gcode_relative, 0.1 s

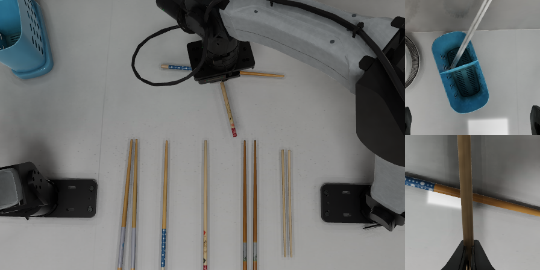R 229 -18 49, -7 -4 -100, 23 -97 2, 6. L 278 352 294, 45 -2 -89, -2 -100 1, 98. Camera -2 6 712, 18 1 -98, 2 -100 -1

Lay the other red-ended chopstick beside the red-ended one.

T1 G91 G1 X-14.7 Y0.1 Z-0.2 A0.0 B0.0 C-0.7 S2.5
